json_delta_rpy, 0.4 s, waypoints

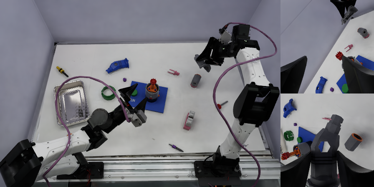R 470 -269 202, 53 51 -68, 3 -81 -59, 51. L 245 36 272, 59 -78 21, -47 -54 -70, 70. Camera -155 47 969, 50 -1 -87, -1 -100 1

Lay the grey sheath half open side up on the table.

{"right": {"position": {"x": -39.3, "y": 61.3, "z": 44.6}, "rotation": {"roll": 8.1, "pitch": 4.2, "yaw": 3.3}, "grip": 0.11}, "left": {"position": {"x": -9.5, "y": 2.3, "z": 3.6}, "rotation": {"roll": 2.1, "pitch": -3.4, "yaw": -0.1}}}
